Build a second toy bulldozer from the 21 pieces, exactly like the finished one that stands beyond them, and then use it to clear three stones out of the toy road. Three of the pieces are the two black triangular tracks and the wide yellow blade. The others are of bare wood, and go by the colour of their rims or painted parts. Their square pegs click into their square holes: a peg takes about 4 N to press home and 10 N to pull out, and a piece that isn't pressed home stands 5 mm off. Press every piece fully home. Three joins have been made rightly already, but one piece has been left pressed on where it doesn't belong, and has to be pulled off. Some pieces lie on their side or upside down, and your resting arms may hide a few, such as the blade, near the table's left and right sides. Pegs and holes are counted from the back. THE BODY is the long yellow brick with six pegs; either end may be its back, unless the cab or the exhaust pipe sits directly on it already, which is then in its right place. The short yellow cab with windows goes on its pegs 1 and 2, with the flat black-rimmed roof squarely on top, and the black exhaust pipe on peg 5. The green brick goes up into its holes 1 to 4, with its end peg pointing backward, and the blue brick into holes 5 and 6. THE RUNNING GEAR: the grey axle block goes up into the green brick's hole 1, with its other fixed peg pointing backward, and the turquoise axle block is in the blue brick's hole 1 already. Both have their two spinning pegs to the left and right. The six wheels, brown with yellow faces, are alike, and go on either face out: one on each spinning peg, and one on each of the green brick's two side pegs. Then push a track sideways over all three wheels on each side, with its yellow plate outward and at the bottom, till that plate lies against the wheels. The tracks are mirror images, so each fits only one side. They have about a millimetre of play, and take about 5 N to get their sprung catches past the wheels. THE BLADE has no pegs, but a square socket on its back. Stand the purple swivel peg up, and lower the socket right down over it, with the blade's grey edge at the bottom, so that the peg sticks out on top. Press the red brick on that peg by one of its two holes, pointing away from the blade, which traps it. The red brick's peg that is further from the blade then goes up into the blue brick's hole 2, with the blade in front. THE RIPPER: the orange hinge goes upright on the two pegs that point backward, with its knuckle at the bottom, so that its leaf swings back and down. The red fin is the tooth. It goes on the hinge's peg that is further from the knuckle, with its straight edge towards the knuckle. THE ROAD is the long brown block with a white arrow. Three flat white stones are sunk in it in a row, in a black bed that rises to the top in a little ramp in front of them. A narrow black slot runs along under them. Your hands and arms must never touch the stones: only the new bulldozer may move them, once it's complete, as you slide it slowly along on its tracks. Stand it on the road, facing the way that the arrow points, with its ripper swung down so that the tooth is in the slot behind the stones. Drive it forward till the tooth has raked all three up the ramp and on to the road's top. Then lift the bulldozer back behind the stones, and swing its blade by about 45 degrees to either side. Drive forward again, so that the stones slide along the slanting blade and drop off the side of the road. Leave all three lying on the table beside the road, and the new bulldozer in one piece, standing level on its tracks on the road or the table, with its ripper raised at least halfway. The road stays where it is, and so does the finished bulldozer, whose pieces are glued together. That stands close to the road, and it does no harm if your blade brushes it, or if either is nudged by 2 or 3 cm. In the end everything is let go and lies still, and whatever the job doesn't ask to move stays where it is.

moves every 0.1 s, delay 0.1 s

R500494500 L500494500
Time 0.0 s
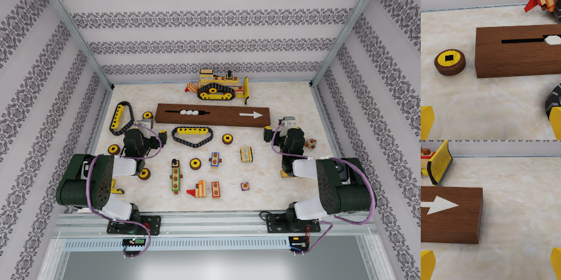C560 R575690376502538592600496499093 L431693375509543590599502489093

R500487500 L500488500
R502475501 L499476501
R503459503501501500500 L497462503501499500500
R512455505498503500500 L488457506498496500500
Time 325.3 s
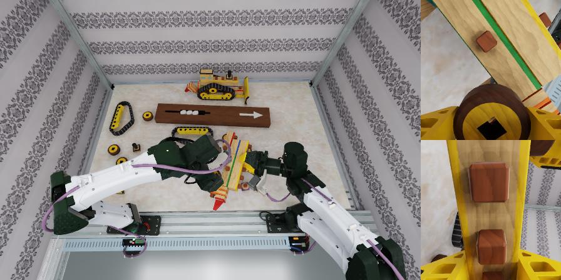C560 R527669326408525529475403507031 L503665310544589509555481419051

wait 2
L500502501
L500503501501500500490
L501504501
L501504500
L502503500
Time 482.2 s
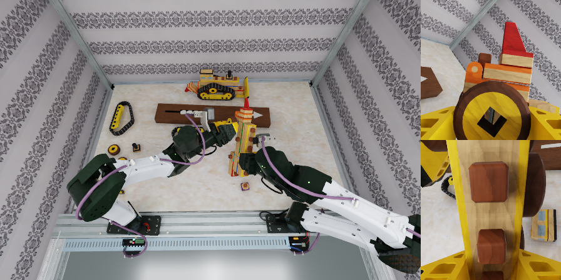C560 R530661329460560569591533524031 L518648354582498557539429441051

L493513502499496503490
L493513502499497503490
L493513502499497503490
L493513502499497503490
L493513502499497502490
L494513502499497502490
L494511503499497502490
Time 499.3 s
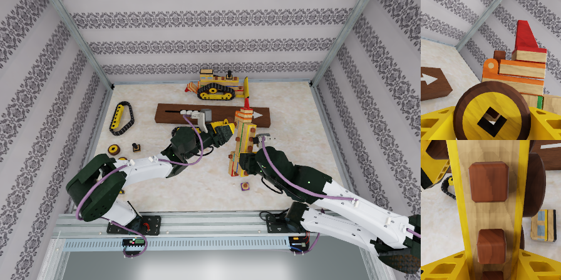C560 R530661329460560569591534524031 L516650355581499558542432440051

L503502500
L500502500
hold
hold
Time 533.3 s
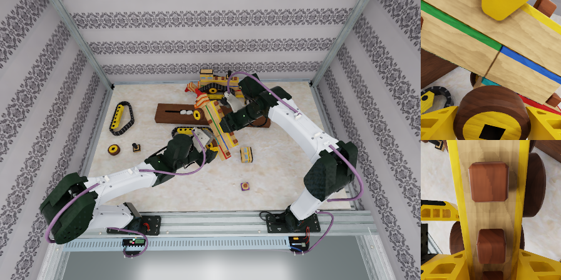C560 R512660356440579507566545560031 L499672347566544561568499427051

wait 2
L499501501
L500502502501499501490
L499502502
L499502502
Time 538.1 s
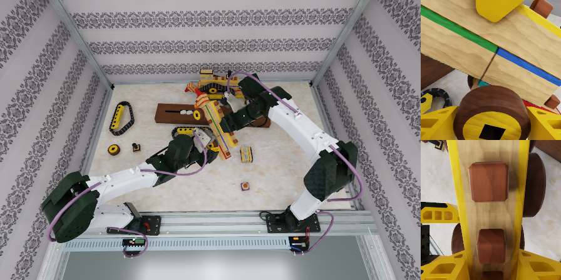C560 R512660356440579507566545560031 L500672347567544560568499426051

L498502500
L498502500
L498502500
L498502500
L498503500
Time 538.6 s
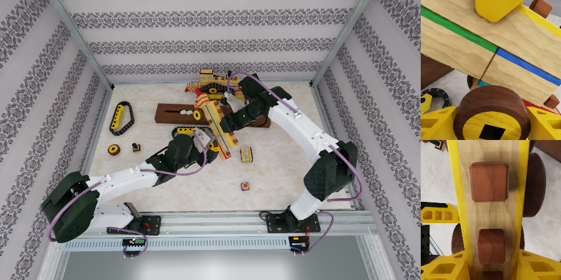C560 R512660356440579507566545560031 L500672347567544560567499426051

L498502500
L498502500
L498502500
L498502500
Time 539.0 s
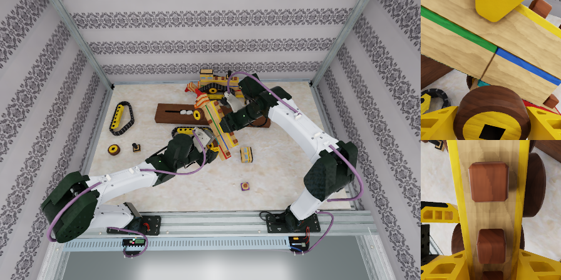C560 R512660356440579507566545560031 L500672347567544559567498426051

L498502500
L498502500
L498502500
L498502500
hold
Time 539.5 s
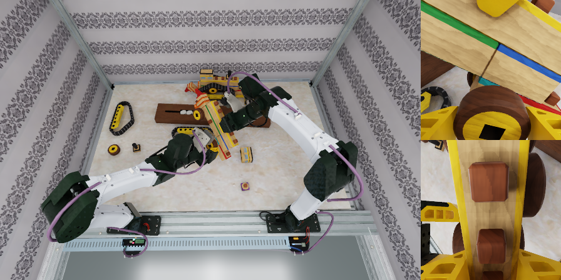C560 R512660356440579507566545560031 L500673347567545559567498426051

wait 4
L500498502
L499497503502499499490
L500497502
L500497501
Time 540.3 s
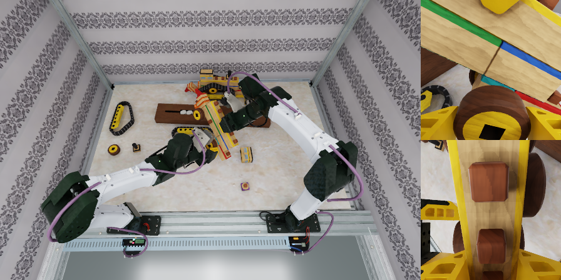C560 R512660356440579507566545560031 L499673347567545559567498426051

L500497501
L500497501
L501497501
L500497501
L500497501
L500497501
L500497501
L500497501
L500497501
L501496502
L501496502
L501496501
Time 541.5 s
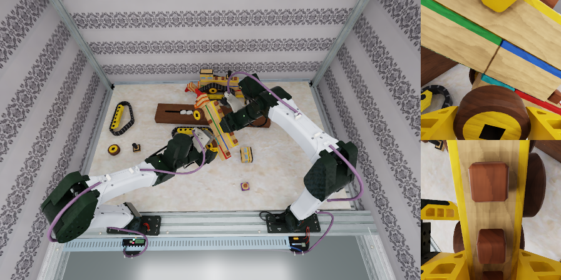C560 R512660356440579507566545560031 L499673347567545559567498426051

L501497501
L501497501
L501497501
L501498501
L501498501
L501498501
L501498501
L501498501
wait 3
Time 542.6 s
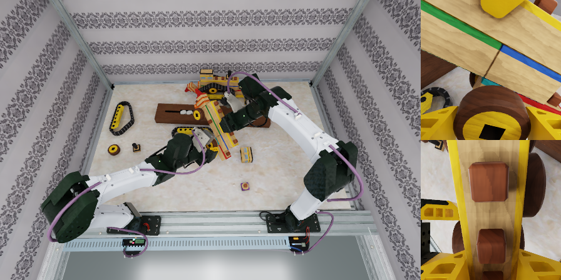C560 R512660356440579507566545560031 L500673347567544560567499426051

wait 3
L501501501
L501501502
L502502502
L502502502
L501503502
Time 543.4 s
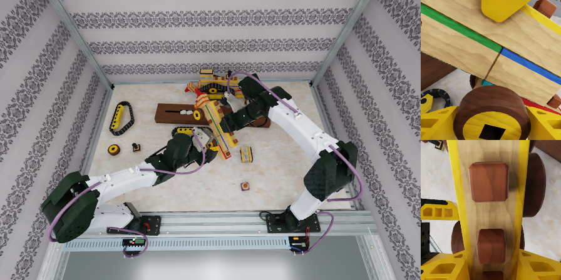C560 R512660356440579507566545560031 L500672347567543560567499426051

L501503502
L501504501
L501504501
L501504502
L501504502
L501504501
L501504501
L501504501
L501504501
L501504501
L501504501
L501504501
L501503501
L501503501
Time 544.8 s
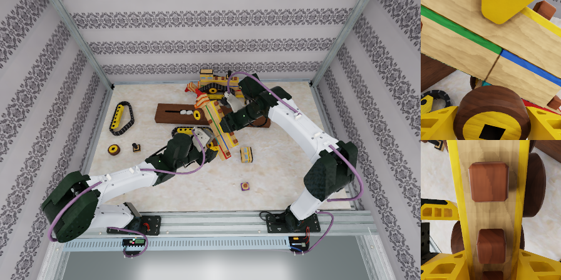C560 R512660356440580507566544560031 L500672348567543560567499426051

L500503501
hold
hold
hold
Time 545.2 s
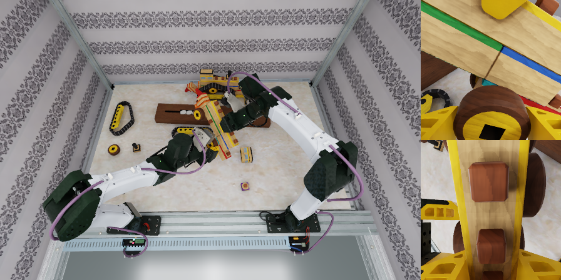C560 R512660356440580508567544560031 L500673348567543560567499426051

hold
L501500501
hold
hold
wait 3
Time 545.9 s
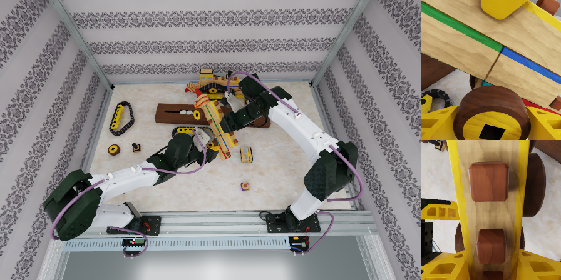C560 R512660356440579507566545560031 L500673348567544560567499426051

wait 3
R494494493498498504490 L502503502
R487489486496496508490 L504507504499500501490
R484485481495494510490 L504509503
R480482476493492512490 L502509502499500502490
R477479473492491514490 L500509500
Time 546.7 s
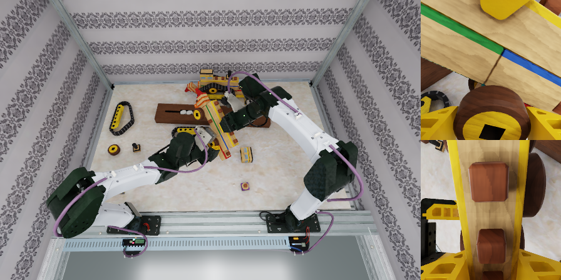C560 R512660356439579507566545560031 L501674349567544560567499426051

R477479473493491514490 L500508499
R478479473493491514490 L500508499
R478479473493491514490 L500508499
R478479473493491514490 L500508499
R478479473493491514490 L500508499
R478479473493491514490 L500508499
R478479473493491514490 L500508500
R478479473493491514490 L500508500
R478479473493491514490 L500508499
R485486482495494509490 L502509500
R491491489497497506490 L503510501499501500490
R495496494499498503490 L504511502
R494495494499498503490 L503510501
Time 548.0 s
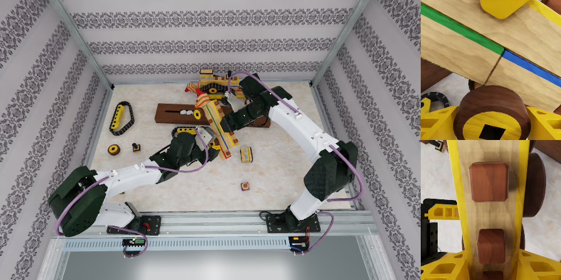C560 R512660357440579508567544560031 L502674350567543560567499426051

R496498496500499502490 L501509500
R498499499500499501490 L500508499
R500501501501500499490 L500508499
R502501503501501499490 L499507499
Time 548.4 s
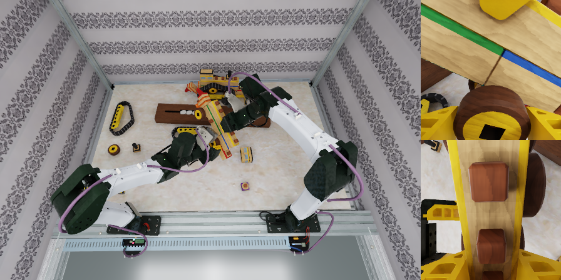C560 R513661357441580509567544560031 L503675350567543560567499426051

R503503505502502498490 L499507499
R505504506502502497490 L499506498
R506506508503503496490 L499506498
R507507510503503495490 L499506498
R507507510504503494490 L499506499
R507507510504503495490 L499506498
R507507509504503495490 L499506498
R507507509503503495490 L499505498
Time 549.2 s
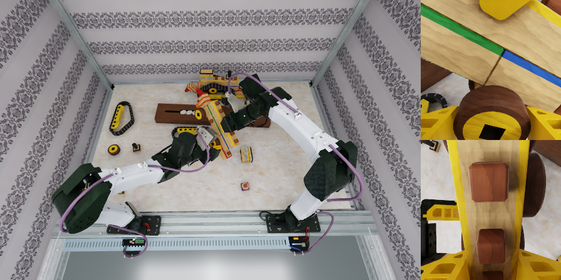C560 R513661357441580509568543560031 L503675350567544560567499426051

R507506509503503495490 L499504498
R507505509503503495490 L499504498
R507505509503503495490 L499504498
R507505509503503495490 L499504498
R507505509503503495490 L499504498
R507505509504503495490 L499504498
R506505509503503495490 L499504498
R506505509503503495490 L499504498
R506505509503503495490 L499504498
R506504508503503495490 L499503498
R506504508503503496490 L499503498
R506503508503502496490 L499503498
R506503508504502496490 L499503498
R506504508504502495490 L499503498
R506504509504503495490 L499503498
R506504508504503495490 L499503498
R506504508504502496490 L499503498
R506503508503502496490 L499503498
R506503508503502496490 L499502498
R506504508504502495490 L499502498
R506504509504503495490 L499502498
R506504508504502495490 L499502498
R506503508504502496490 L499502498
R506503508504502496490 L499502499
R506503509504502496490 L499502499
R507503509504503496490 L499502499
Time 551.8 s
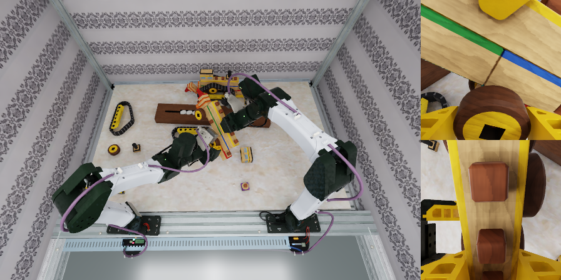C560 R513662357441581509568543559031 L503676350567544560567499426051

R507503509504503496490 L499502499499500500514
R507503509504503496490 L499502499499500500514
R507503509504503496490 L499502499499500500512
R504502506502501497490 L501497501
